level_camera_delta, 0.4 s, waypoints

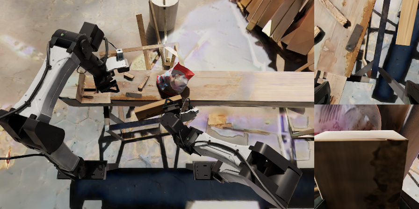R 66 727 242, -16 52 84, 23 85 -48, 57. L -163 603 299, 34 94 -2, 33 -14 -93, 79. Camera 812, 1 95 32, 100 -1 0

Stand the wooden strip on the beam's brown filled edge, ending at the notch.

R432459534528500521460 L515502496495509497499
